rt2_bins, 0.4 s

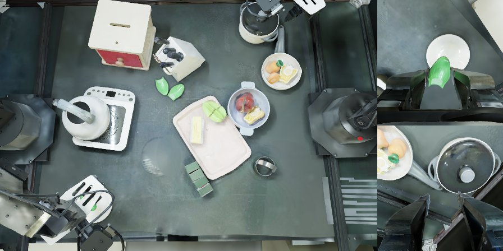R 278 -271 140, 2 1 -100, 85 52 2, 37. L -199 235 82, -1 0 -100, -73 68 1, 28. Camera -141 -11 708, 20 -1 -98, -2 -100 1

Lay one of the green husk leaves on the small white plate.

0 128 128 128 128 128 128 92 126 130 119 128 128 128 187
